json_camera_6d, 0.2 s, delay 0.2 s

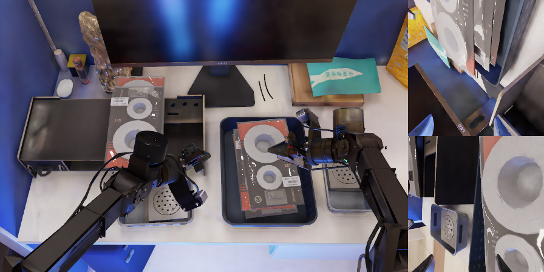R 177 42 952, -77 6 64, 62 32 72, 49. L -10 54 926, 65 -17 74, -65 37 66, 49. Camera 1005, 0 -51 -86
{"right": {"position": [0.177, 0.042, 0.952], "rotation": [0.156, -0.947, 0.281, 0.620, 0.315, 0.718], "gripper": 0.049}, "left": {"position": [-0.010, 0.054, 0.926], "rotation": [0.386, 0.912, -0.137, -0.652, 0.375, 0.659], "gripper": 0.049}}

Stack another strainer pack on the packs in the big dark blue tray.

{"right": {"position": [0.115, 0.026, 0.945], "rotation": [0.180, -0.941, 0.286, 0.634, 0.333, 0.698], "gripper": 0.050}, "left": {"position": [-0.070, 0.048, 0.903], "rotation": [0.359, 0.917, -0.171, -0.656, 0.379, 0.653], "gripper": 0.050}}
